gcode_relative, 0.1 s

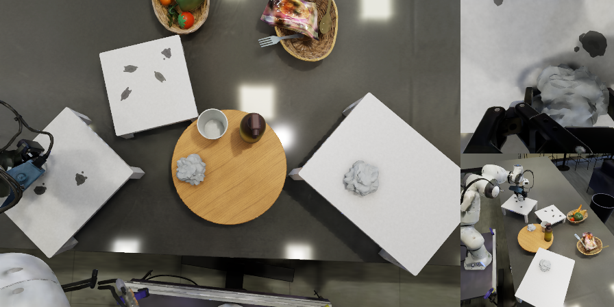R 416 523 121, -1 2 -100, -76 65 2, 78. Camera 425 20 899, 8 2 -100, 8 -100 -1

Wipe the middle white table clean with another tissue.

G91 G1 X-7.4 Y9.5 Z-0.3 A0.0 B0.0 C0.0 S38.8
